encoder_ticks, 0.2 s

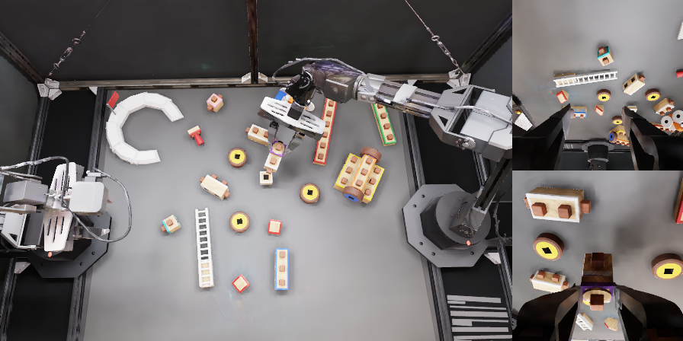R joints -36 19 2 24 70 68, 178 -56 108, -31 27 -91, -39 -91 -13, 30. L joints -2 -51 40 1 76 -4, -1 289 236, -1 -44 -90, 100 0 -1, 51. Camera -146 0 925, 31 0 -95, -3 -100 -1
1643,2270,2069,2325,2840,2820,30,2021,1471,2505,2060,2907,2003,51

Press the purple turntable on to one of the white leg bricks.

1715,2211,2086,2329,2784,2924,0,2021,1471,2505,2060,2907,2003,51
